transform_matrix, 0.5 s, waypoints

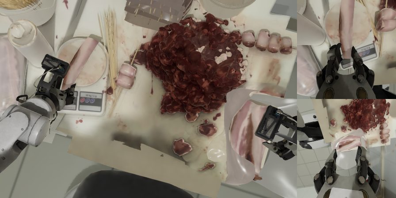R 370 -262 255, 9 49 -87, 98 -18 0, 61. L 364 295 58, 62 -6 -79, -10 -99 -1, 28. Camera 204 -4 1222, 16 5 -99, 29 -96 0
right matrix: 0.157 0.984 0.087 0.370 0.853 -0.180 0.490 -0.262 0.498 -0.003 -0.867 0.255; gripper: 0.061
left matrix: 0.781 -0.102 0.616 0.364 -0.083 -0.995 -0.058 0.295 0.618 -0.006 -0.786 0.058; gripper: 0.028

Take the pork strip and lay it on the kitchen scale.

right matrix: 0.158 0.984 0.087 0.370 0.853 -0.181 0.490 -0.262 0.498 -0.003 -0.867 0.255; gripper: 0.062
left matrix: 0.781 -0.101 0.617 0.364 -0.083 -0.995 -0.058 0.293 0.619 -0.005 -0.785 0.051; gripper: 0.000
